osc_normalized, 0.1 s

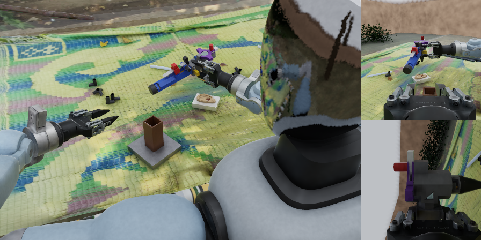R 747 -116 210, 87 50 -3, 5 -14 -99, 43. L 532 221 245, 48 -84 -25, -87 -49 -2, 39. Camera -243 272 883, 71 -24 -66, -32 -95 0

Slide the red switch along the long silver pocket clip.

[0.023, -0.032, -0.061, 0.059, 0.023, -0.002, 1.00, 0.000, 0.000, 0.000, 0.000, 0.000, 0.000, 0.24]
